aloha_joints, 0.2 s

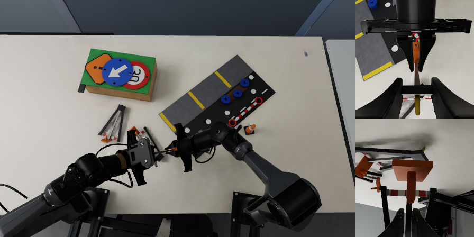R joints 38 92 -50 60 52 66, 187 11 130, -7 71 -70, -96 -25 -16, 6. L joints -43 62 -43 -19 39 39, 161 58 212, 28 -60 -75, -95 -26 -15, 32. Camera 43 -14 970, 30 0 -95, 4 -100 1
[-0.749, 1.078, -0.751, -0.326, 0.678, 0.684, 0.32, 0.670, 1.610, -0.881, 1.046, 0.916, 1.147, 0.06]

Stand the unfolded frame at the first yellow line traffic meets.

[-0.742, 1.084, -0.759, -0.315, 0.692, 0.689, 0.00, 0.683, 1.604, -0.898, 1.018, 0.889, 1.182, 0.00]
